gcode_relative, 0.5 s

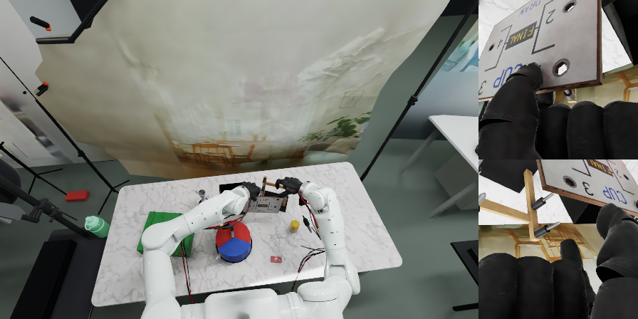R 512 -234 298, -1 77 -64, -99 10 13, 36, tips 0 -113 202, 0 -163 201, -9 -122 125, 3 -126 100, 12 -120 79. L 510 -128 262, -18 -50 -85, 98 -9 -16, 3, tips -9 138 211, -10 144 191, -22 124 120, -8 125 110, 5 126 101. Camera -46 -7 1296, 62 -4 -78, -10 -99 -3

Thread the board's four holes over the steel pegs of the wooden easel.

T1 G91 G1 X0.3 Y11.1 Z-10.6 A0.1 B0.1 C0.0 S35.5
T2 G91 G1 X0.6 Y-2.6 Z-1.8 A1.2 B-0.1 C-1.0 S0.0
